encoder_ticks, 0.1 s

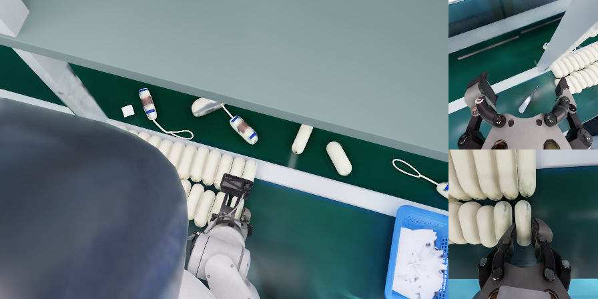R joints -102 -76 53 -121 -99 41 70, 268 -95 38, 48 -1 -88, -2 -100 0, 31. L joints 101 -68 -136 -112 33 -48 -65, 362 448 232, 77 -31 -57, -37 -93 1, 121. Camera 149 -101 961, 28 8 -96, 27 -96 0
887,1182,2646,675,920,2517,2839,31,3195,1273,505,771,2422,1506,1304,121

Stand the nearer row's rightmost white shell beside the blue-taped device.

875,1142,2660,608,843,2467,2917,0,3195,1273,505,771,2422,1506,1304,121
